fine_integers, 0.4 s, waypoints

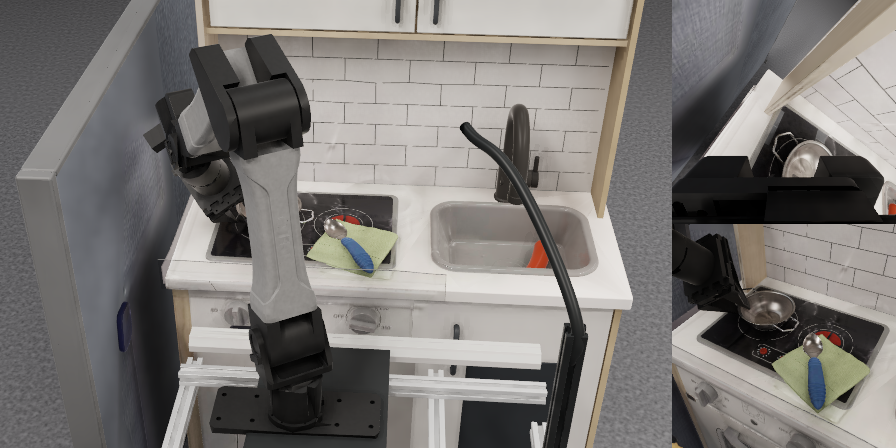R 382 124 97, 70 -8 -71, 38 -80 47, 22. Camera -828 -105 914, 82 6 -56, 7 -100 0
38204,12437,9697,25225,7976,10034,2225

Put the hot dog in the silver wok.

34775,9428,14281,26587,6098,10416,3266
